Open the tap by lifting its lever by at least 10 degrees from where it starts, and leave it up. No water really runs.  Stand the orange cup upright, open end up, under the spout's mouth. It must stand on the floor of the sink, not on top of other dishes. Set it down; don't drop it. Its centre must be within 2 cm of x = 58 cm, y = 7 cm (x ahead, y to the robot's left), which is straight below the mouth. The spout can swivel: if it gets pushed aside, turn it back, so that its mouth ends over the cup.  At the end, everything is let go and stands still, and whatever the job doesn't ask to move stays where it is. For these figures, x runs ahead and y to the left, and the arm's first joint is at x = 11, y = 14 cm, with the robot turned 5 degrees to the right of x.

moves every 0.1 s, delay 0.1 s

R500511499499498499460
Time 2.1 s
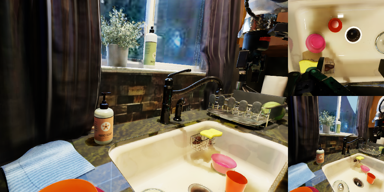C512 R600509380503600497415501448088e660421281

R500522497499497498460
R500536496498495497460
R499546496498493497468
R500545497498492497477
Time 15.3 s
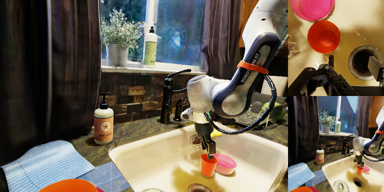C512 R580588392531595507500507400060e615433341

R479421461500506502500
R484416467500506504500
R492413475500506507500
R498411481500506509500
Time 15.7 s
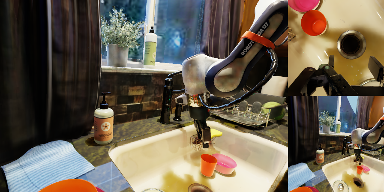C512 R568567383526597504493505400060e623424327

R505411487501506512500
R509412491501505513500
R513413495501505514500
R515415497501505515500
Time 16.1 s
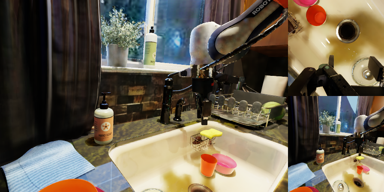C512 R564543384512599503487505401060e634419312

R515417498501505516500
R514418498501505516500
R512419497501505516500
R510419497501505516500
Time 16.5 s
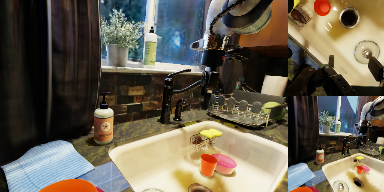C512 R566519388496600506481505402060e646417300

R507420503501505517500
R505422509500505517500
R504438519500504516500
R503453526499504514500
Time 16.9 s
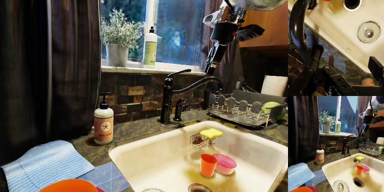C512 R566497393478597511475505403060e653418293

R501467530499503513500
R500481521498502508500
R496491526499502507500
R492498533499502507500
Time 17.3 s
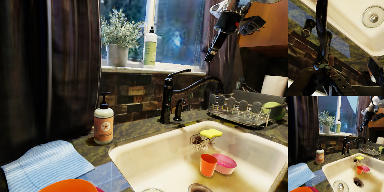C512 R567489401470595512471503404060e654418294

R490502541500502508500
R493502532499502507500
R489511530499501505500
R484515525499501504500
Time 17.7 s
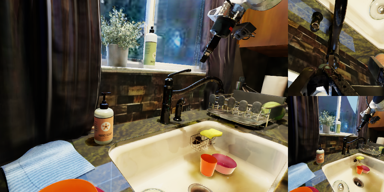C512 R565490411464592513469502405060e651417301

R481518522500501504500
R482517519500500504500
R483516514
R485512508
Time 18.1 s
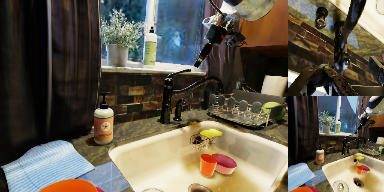C512 R562496419462591514468501405060e646417307

R486509504
R488506501
R489504500
R490503499
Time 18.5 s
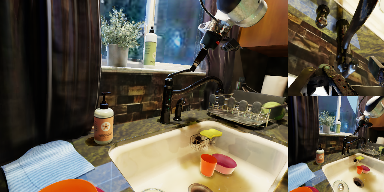C512 R559501422461591514468501405060e643417311

R491503499
R491503499
R492502498
R493500497
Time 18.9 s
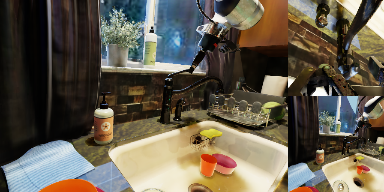C512 R557503423461591514468501405060e641418312

R494498497
R495496496
R495495496
R495495496
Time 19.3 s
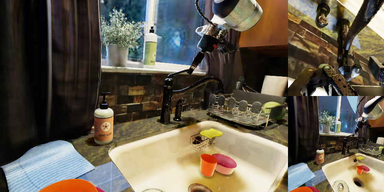C512 R557504423461591514468501405060e641418313

R496495495
R496496495
R496496495
R496496495
R496496495
R496496495
R497496495
R498497496
R500497497
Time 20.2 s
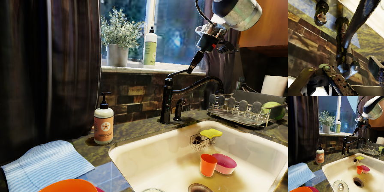C512 R555503422460591514468501405060e641418313

R501498498
R501498498
R501498498
R501498498
R501498498
R501498498
R501498497
R501498497
R501499497
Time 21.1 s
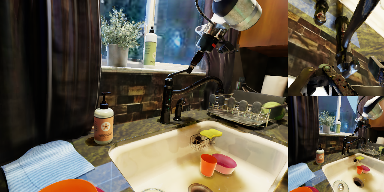C512 R555503422460591514468500405060e641418313

R502499497
R502500498
R502500498
R501500497499500500460
R501500496500500500460
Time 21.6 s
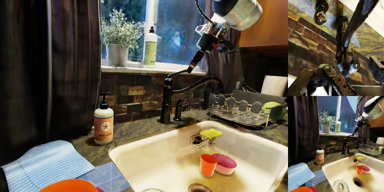C512 R555503422460591514468501405059e641418313

R501500496499500500460
R501500496499500499460
R501499497499500499461
R501499497499500498471
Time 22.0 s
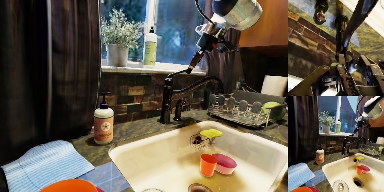C512 R555502422460591514468500405025e641418313

R499495499498501493480
R498491502496501488483
R494486503494501481483
R491483504492501476483
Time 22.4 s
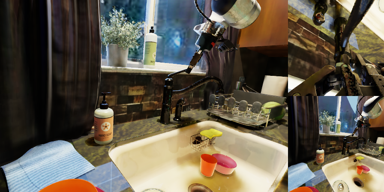C512 R554502422464593512469500405017e640418314

R489482505491502474490
R487482505491502473490
R490486504493503480490
R493491503496503487490
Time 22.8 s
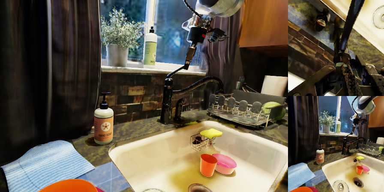C512 R552498423485599505471500404017e632420321

R496494502498503493490
R498496502499503495490
R499497501500503496490
R499497501500503497490
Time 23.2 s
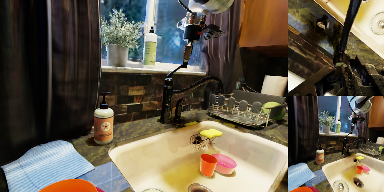C512 R551497423491600502471499404017e628422325

R499497501500504497490
R499497501500504497490
R499497501500504497490
R499497501500504497490
R499497501500504497490
R499498501500503497490
